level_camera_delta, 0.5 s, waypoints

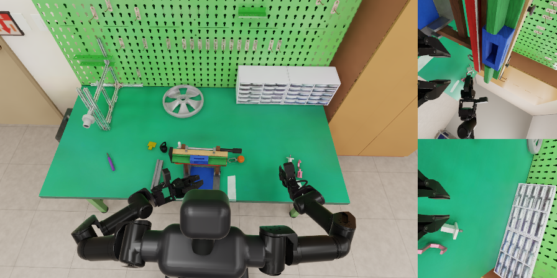R 427 1334 656, 0 50 87, 97 -21 12, 27. L -54 1216 528, 88 10 45, 45 -45 -77, 39. Camera 1428, 0 84 54, 100 0 0

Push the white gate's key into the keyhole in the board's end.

R539511512485517514504 L500500500500500500501
